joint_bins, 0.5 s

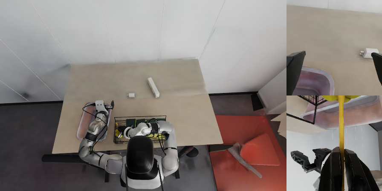R joints -93 -18 55 -16 -54 -40 62, 216 156 198, 43 70 -57, -85 53 2, 5. L joints -36 75 -14 -8 -92 30 27, 399 260 191, 94 0 -33, 3 -100 9, 79. Camera -82 -21 1110, 50 3 -86, 3 -100 -2

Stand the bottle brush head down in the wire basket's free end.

135 130 134 127 119 129 125 0 128 128 128 128 128 128 128 251
